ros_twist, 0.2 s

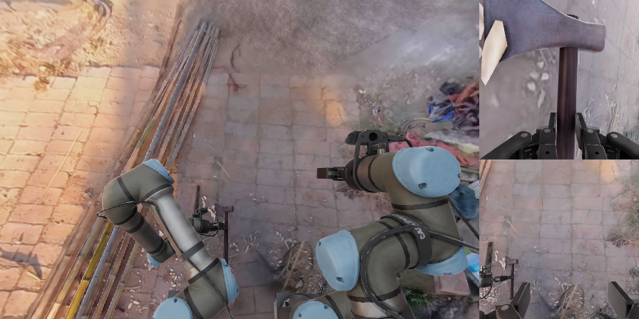R 367 -259 782, 46 1 -89, -2 -100 -2, 87. L 400 109 52, 13 -78 -61, 0 -61 79, 25. Camera 66 9 1353, 52 2 -86, 2 -100 -1

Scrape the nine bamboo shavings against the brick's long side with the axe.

right_twist: {linear: {x: 0.000, y: 0.000, z: 0.000}, angular: {x: 0.00, y: 0.00, z: 0.00}}
right_gripper: {position: 0.087}
left_twist: {linear: {x: 0.006, y: 0.130, z: 0.002}, angular: {x: 0.00, y: 0.01, z: 0.17}}
left_gripper: {position: 0.000}
